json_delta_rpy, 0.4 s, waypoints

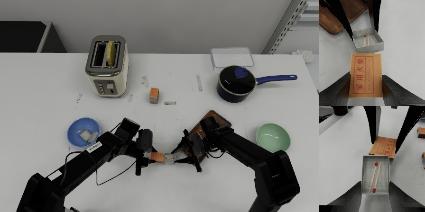R 249 -41 44, -24 88 -41, 97 26 -1, 33. L 245 40 61, -3 -69 -72, -100 2 2, 37. Camera -14 23 902, 50 0 -87, 0 -100 1

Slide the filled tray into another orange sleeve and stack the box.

{"right": {"position": {"x": 5.0, "y": 3.6, "z": -4.7}, "rotation": {"roll": -5.2, "pitch": -1.5, "yaw": 0.1}, "grip": 0.36}, "left": {"position": {"x": -0.7, "y": -1.3, "z": 0.8}, "rotation": {"roll": -0.2, "pitch": 0.3, "yaw": 0.1}, "grip": 0.40}}
